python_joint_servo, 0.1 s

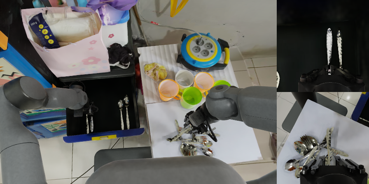R joints 84 42 -145 129 33 -8 -39, 267 -232 66, -9 15 -99, 87 50 0, 24. L joints 158 71 -51 -69 23 -18 8, 445 225 -223, -1 -8 -100, 0 100 -8, 8. Camera 102 -17 976, 36 -2 -93, -6 -100 0
right.servo_j([1.459, 0.734, -2.533, 2.251, 0.568, -0.133, -0.685])
right.gripper.move(0.024)
left.servo_j([2.765, 1.241, -0.886, -1.211, 0.405, -0.306, 0.138])
left.gripper.move(0.008)

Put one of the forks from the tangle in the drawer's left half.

left.servo_j([2.764, 1.243, -0.888, -1.208, 0.404, -0.307, 0.141])
left.gripper.move(0.000)
